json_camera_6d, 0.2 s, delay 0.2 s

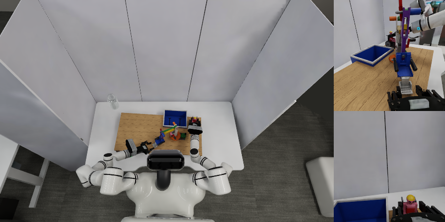R 211 71 1497, 11 -63 77, 99 12 -4, 44. L -117 257 1434, 78 -15 61, 48 77 -42, 41. Camera 1510, 2 -48 -87
{"right": {"position": [0.211, 0.071, 1.497], "rotation": [0.065, -0.764, -0.642, 0.992, 0.122, -0.044], "gripper": 0.044}, "left": {"position": [-0.117, 0.257, 1.434], "rotation": [0.409, -0.617, -0.672, 0.481, 0.772, -0.416], "gripper": 0.041}}

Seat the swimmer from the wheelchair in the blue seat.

{"right": {"position": [0.212, 0.069, 1.499], "rotation": [0.067, -0.768, -0.637, 0.992, 0.122, -0.043], "gripper": 0.000}, "left": {"position": [-0.117, 0.257, 1.434], "rotation": [0.409, -0.617, -0.673, 0.480, 0.772, -0.416], "gripper": 0.041}}
